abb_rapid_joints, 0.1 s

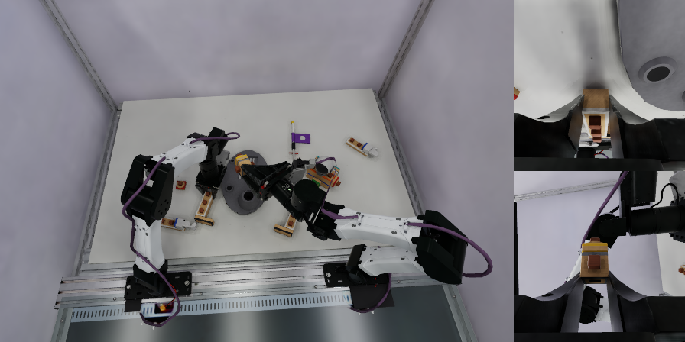R joints 58 66 32 36 22 97, 232 15 279, 80 60 1, -7 12 -99, 31. L joints -27 116 82 -56 0 -7, 299 153 18, -1 1 -100, -34 -94 0, 31. Camera -179 4 974, 50 -2 -86, -6 -100 -1
T_ROB_R: MoveAbsJ [58.2,66.1,31.5,35.8,21.7,96.9], vmax, fine, tool0;
T_ROB_R: g_MoveTo 31.1;
T_ROB_L: MoveAbsJ [-27.0,116.3,82.0,-56.3,-0.5,-6.8], vmax, fine, tool0;
T_ROB_L: g_MoveTo 31.1;

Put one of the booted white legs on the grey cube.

T_ROB_R: MoveAbsJ [58.2,66.1,31.5,35.7,21.7,96.9], vmax, fine, tool0;
T_ROB_R: g_MoveTo 0.0;
T_ROB_L: MoveAbsJ [-27.0,115.3,83.4,-59.2,-0.4,-6.8], vmax, fine, tool0;
T_ROB_L: g_MoveTo 0.0;
